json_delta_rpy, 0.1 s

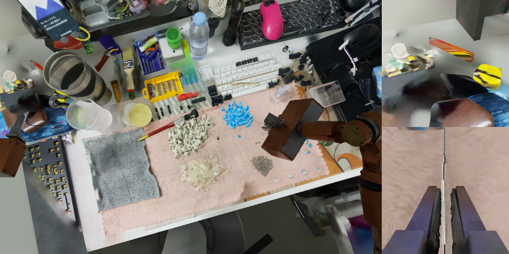R 420 -257 15, 18 26 -95, 84 -55 0, 4. L 421 465 129, 93 0 -36, -1 -100 -3, 84. Camera 322 -42 694, 14 2 -99, 1 -100 -2

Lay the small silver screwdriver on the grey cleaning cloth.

{"right": {"position": {"x": -0.9, "y": -0.5, "z": 8.8}, "rotation": {"roll": 0.1, "pitch": -0.1, "yaw": 0.0}, "grip": 0.00}}
